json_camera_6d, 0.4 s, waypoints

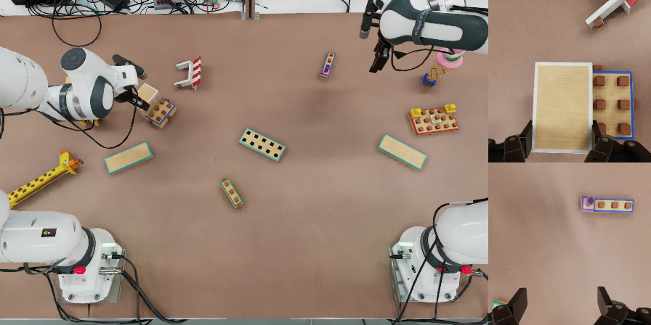R 428 -331 1011, 1 35 94, 30 -89 33, 82. L -381 -213 1122, 15 14 98, 85 50 -20, 64. Camera 1038, -1 -35 -94
{"right": {"position": [0.428, -0.331, 1.011], "rotation": [-0.954, -0.277, 0.118, 0.301, -0.894, 0.332], "gripper": 0.082}, "left": {"position": [-0.381, -0.213, 1.122], "rotation": [0.513, -0.858, 0.042, 0.846, 0.496, -0.197], "gripper": 0.064}}

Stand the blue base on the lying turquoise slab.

{"right": {"position": [0.427, -0.330, 1.011], "rotation": [-0.955, -0.273, 0.114, 0.296, -0.896, 0.332], "gripper": 0.082}, "left": {"position": [-0.351, -0.224, 1.094], "rotation": [0.432, -0.897, 0.095, 0.883, 0.400, -0.245], "gripper": 0.023}}
